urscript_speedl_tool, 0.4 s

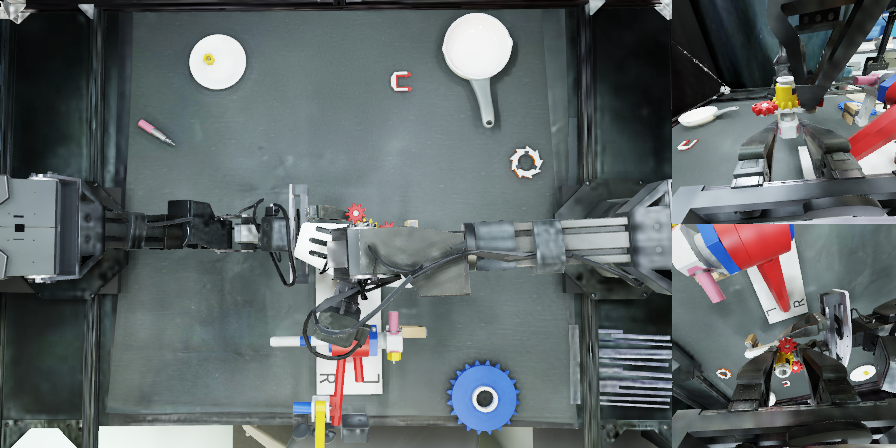R 22 676 3, 0 100 -1, -96 0 28, 29. L 31 728 29, 100 0 0, 0 0 -100, 28. Camera 832, -1 100 6, 100 1 0

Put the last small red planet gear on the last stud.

speedl(in_tool([0.000, 0.000, 0.001, 0.00, 0.00, 0.00]), a=5) # right
rq_move(150) # right
speedl(in_tool([0.000, 0.000, 0.000, 0.00, 0.00, 0.00]), a=5) # left
rq_move(255) # left
